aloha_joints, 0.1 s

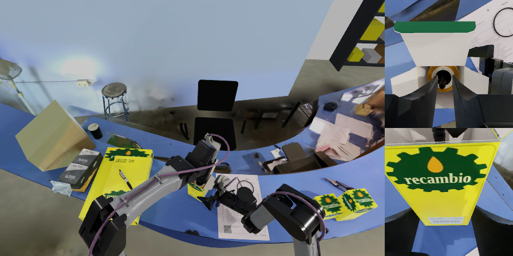R joints 40 119 34 79 -21 -2, 314 27 45, 49 87 -10, 87 -49 -1, 74. L joints -41 97 81 -35 -7 -9, 335 37 156, 55 -32 -77, -49 -87 1, 22. Camera -63 73 885, 66 2 -75, 4 -100 1
[-0.720, 1.696, 1.422, -0.611, -0.121, -0.165, 0.25, 0.691, 2.081, 0.594, 1.387, -0.368, -0.029, 0.85]

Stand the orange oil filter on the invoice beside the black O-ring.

[-0.725, 1.645, 1.328, -0.549, -0.135, -0.160, 0.26, 0.691, 2.081, 0.594, 1.387, -0.368, -0.029, 0.39]
